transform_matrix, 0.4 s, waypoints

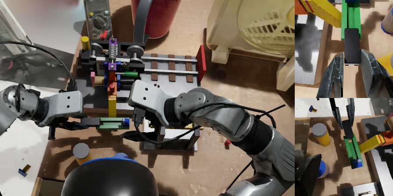R 250 -24 144, 18 75 -64, 97 -22 1, 81. L 268 78 75, 5 -71 -70, -100 -2 -5, 18. Camera -3 -2 716, 46 -10 -88, -5 -99 9
right matrix: 0.137 0.974 0.179 0.250 0.628 -0.225 0.745 -0.024 0.766 0.010 -0.642 0.144; gripper: 0.081
left matrix: -0.022 -0.999 0.050 0.268 -0.704 -0.020 -0.710 0.078 0.710 -0.051 -0.702 0.075; gripper: 0.018

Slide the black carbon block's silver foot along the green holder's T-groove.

right matrix: 0.139 0.975 0.175 0.250 0.627 -0.224 0.746 -0.024 0.766 0.006 -0.643 0.144; gripper: 0.082
left matrix: -0.030 -0.998 0.047 0.268 -0.702 -0.012 -0.712 0.075 0.711 -0.054 -0.701 0.075; gripper: 0.000
